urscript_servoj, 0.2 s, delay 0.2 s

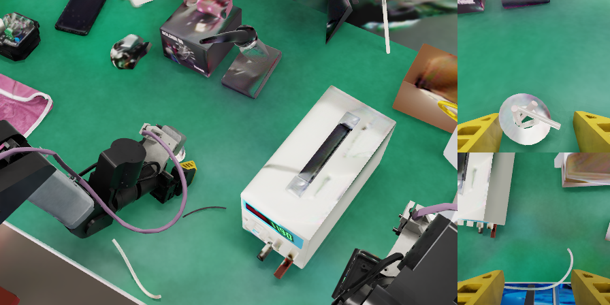R joints -12 77 98 -82 -6 -11, 283 -277 312, 49 0 -87, 0 -100 0, 52. L joints -15 116 36 51 -3 -2, 436 127 12, 86 -16 -48, -19 -98 0, 54. Camera 45 -201 947, 42 23 -88, 49 -87 0
servoj([-0.2179, 1.3506, 1.7092, -1.4238, -0.0992, -0.1900]) # right
rq_move(114) # right
servoj([-0.2591, 2.0287, 0.6355, 0.8854, -0.0597, -0.0320]) # left
rq_move(110) # left

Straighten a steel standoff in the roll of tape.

rq_move(115) # right
servoj([-0.2151, 2.0281, 0.6397, 0.8742, 0.0025, 0.0106]) # left
